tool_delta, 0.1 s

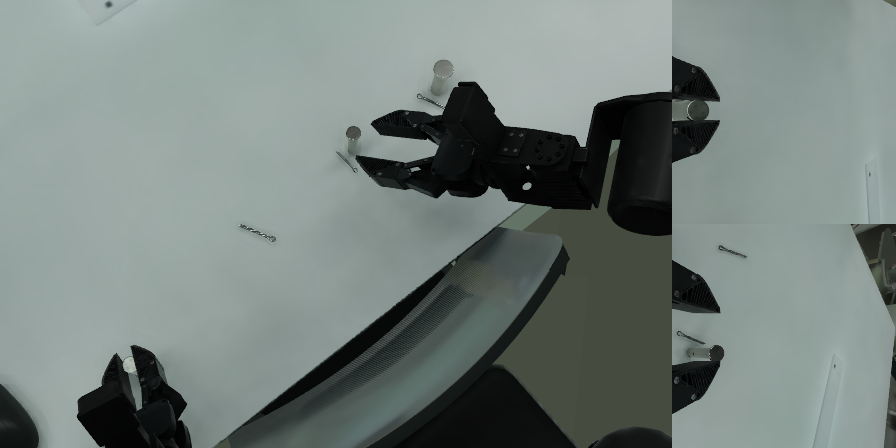R 49 903 341, -76 56 32, 40 3 92, 45. L -245 938 74, -36 64 68, 88 0 47, 20. Camera 1002, 0 97 25, 100 0 0

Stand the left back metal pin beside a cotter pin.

R518487481504500516501 L515511490498499496480
